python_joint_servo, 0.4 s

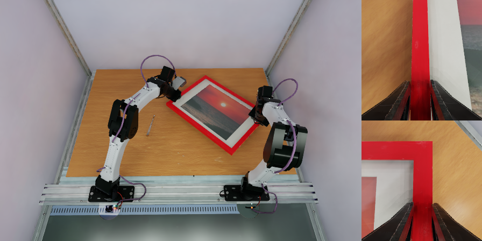R joints -11 95 64 -40 15 30, 345 -418 86, 26 -32 -91, -70 -71 5, 21. L joints -26 136 116 -37 13 12, 510 6 74, 37 -44 -82, -69 -72 7, 21. Camera -174 2 948, 51 -1 -86, -1 -100 1
right.servo_j([-0.196, 1.653, 1.115, -0.699, 0.264, 0.525])
right.gripper.move(0.021)
left.servo_j([-0.462, 2.368, 2.029, -0.653, 0.232, 0.214])
left.gripper.move(0.021)

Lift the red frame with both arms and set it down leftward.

right.servo_j([-0.181, 1.589, 1.176, -0.677, 0.273, 0.528])
right.gripper.move(0.000)
left.servo_j([-0.452, 2.281, 2.063, -0.631, 0.216, 0.227])
left.gripper.move(0.000)
